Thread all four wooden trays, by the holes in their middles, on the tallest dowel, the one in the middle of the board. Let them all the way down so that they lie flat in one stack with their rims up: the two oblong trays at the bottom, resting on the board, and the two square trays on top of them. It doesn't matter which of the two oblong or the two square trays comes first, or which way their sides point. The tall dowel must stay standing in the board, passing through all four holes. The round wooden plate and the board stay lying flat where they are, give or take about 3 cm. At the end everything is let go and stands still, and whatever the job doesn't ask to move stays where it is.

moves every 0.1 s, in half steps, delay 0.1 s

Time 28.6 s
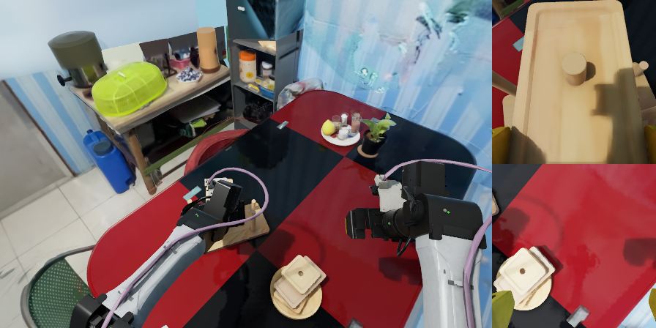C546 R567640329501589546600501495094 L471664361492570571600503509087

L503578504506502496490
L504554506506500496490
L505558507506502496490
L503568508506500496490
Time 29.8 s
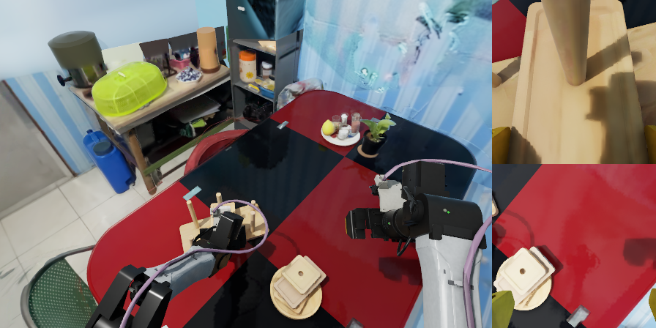C546 R567640329501589546600501495094 L471696360492570571600502509087

L502526505506500496490
L502524505505500498490
L502520505
L500518504
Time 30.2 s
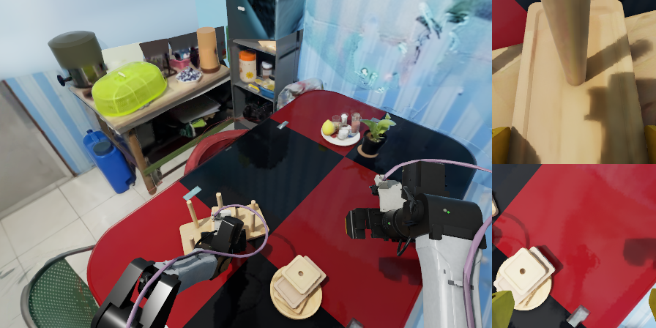C546 R567640329501589546600501495094 L471701360492570571600502509087

L500516504
L501516503
L501514503
L501512503
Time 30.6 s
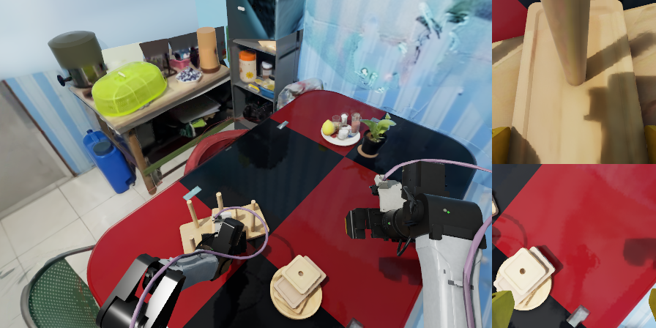C546 R567640329501589546600501495094 L471703361492570571600502509087

L501512503
L499510502504500497514
L499506502504500497508
L500504500504500497508
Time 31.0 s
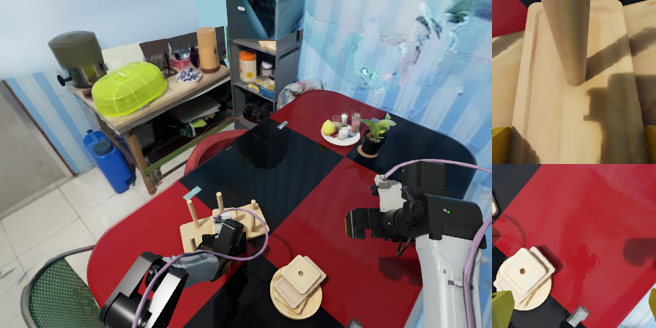C546 R567640329501589546600501495094 L471705361492569572600502509090

L499506497
L496510494
L495510493
L496508494
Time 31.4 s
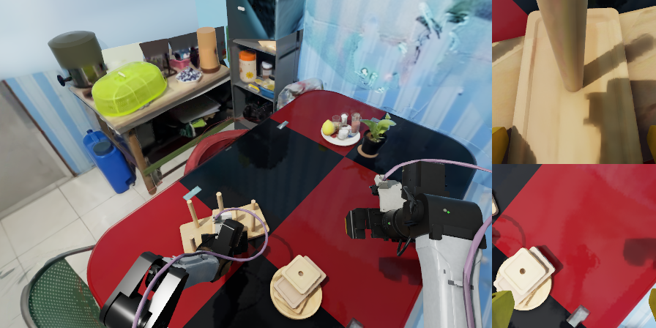C546 R567640329501589546600501495094 L471704361493568573600500509094

L499506497
hold
hold
hold
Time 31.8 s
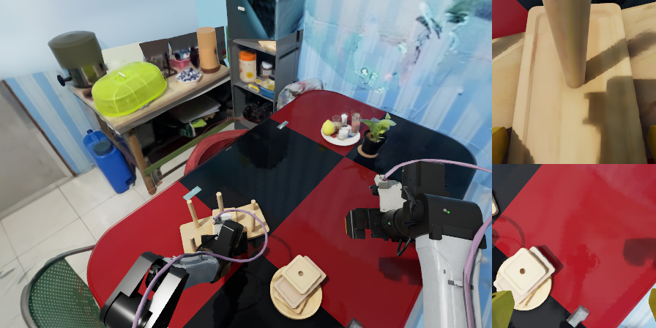C546 R567640329501589546600501495094 L471705361493568573600501509094

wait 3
L502492501503502499500
L503482504
L504458506509500495500
L506434510514500494500
L521422493513512495500
